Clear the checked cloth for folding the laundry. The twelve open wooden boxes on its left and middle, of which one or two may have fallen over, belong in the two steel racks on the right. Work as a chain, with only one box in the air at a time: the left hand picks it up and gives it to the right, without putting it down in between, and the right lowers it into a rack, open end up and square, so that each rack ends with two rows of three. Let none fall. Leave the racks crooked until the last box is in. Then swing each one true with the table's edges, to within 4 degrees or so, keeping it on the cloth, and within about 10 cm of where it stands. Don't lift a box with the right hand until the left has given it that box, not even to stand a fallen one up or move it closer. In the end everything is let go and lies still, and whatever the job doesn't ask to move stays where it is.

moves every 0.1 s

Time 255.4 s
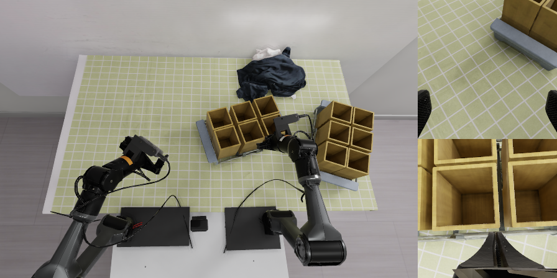C569 R560702322486589544597504522000 L458685308541572556581499441099

R479509479495503501500
R479510480495504501500
R475513479495503501500
R471514477495504501500
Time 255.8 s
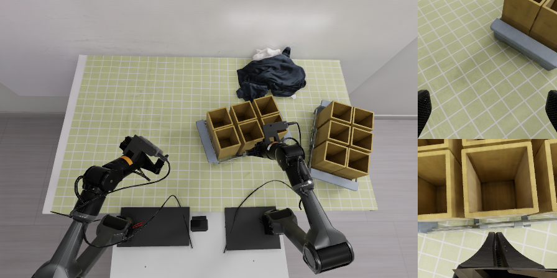C569 R551705315485591540598507520000 L458685308541572556581499441099

R469516478495505501500
R469517481496505501500
R470517483496505502500
R469518486497505502500
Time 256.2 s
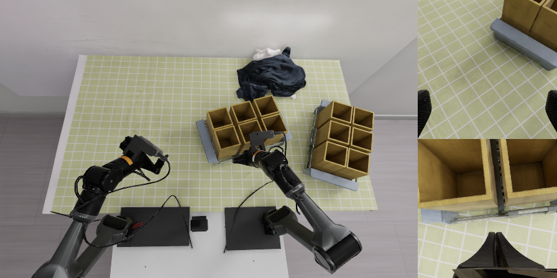C569 R539709308485592536598510516000 L458685308541572556581499441099

R467521489497505501500
R465523490497505501500
R477517494498504500500
R478518496498504500500
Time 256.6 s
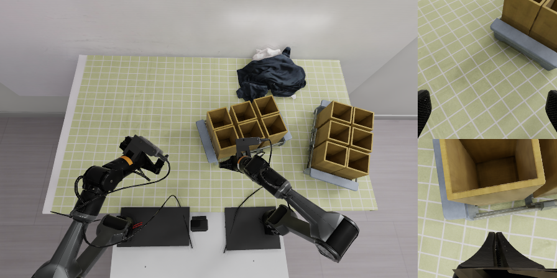C569 R528714304484593534599512511000 L458685308541572556581499441099

R477519497498503499500
R475520496499503499500
R477518498499504499500
R485512500
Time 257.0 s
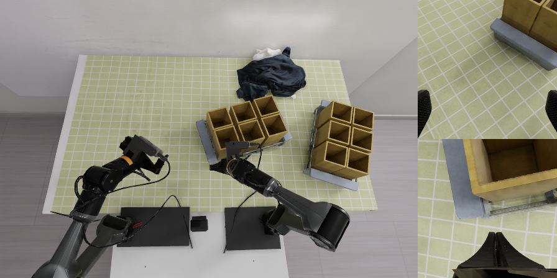C569 R521720302486594532599512508000 L458685308541572556581499441099

R490511502
R492510502
R492511502
R494511502501501500500
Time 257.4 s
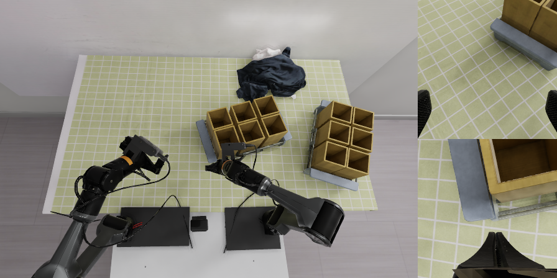C569 R517723302486594532599513507000 L458685308541572556581499441099

R496511502
R498511501
R498512500
R498512500
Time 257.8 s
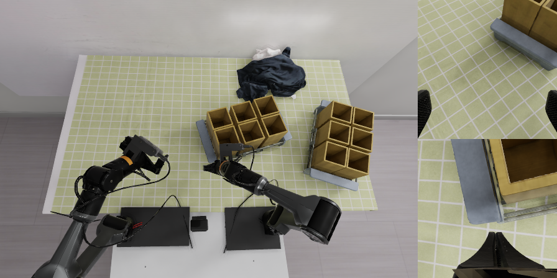C569 R515725303485593533599514506000 L458685308541572556581499441099

R500510500
R501507500
R503505500
R503505500
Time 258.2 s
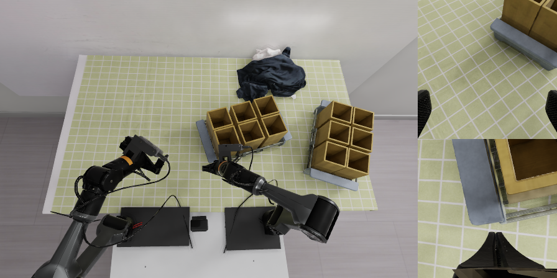C569 R515726303485593533599514505000 L458685308541572556581499441099

R503505500
R503505500
R503504500
R502502500
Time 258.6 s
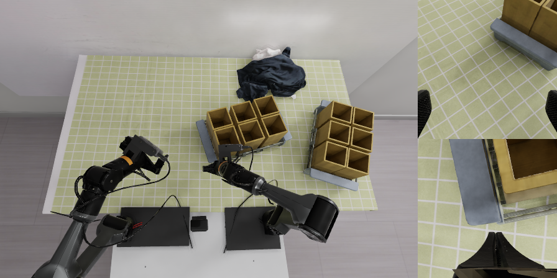C569 R515727303486593533599512506000 L458685308541572556581499441099

hold
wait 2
R500507501
R499514501
R499518502
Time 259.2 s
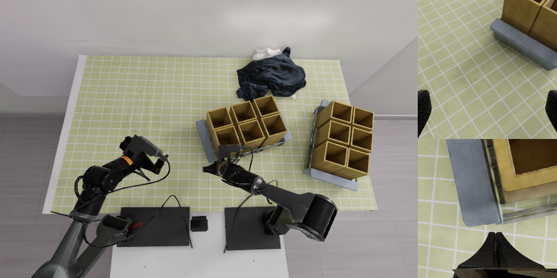C569 R516730303487594533599512506000 L458685308541572556581499441099

R499517503
R498513505
R498509507
R494504512500503500500
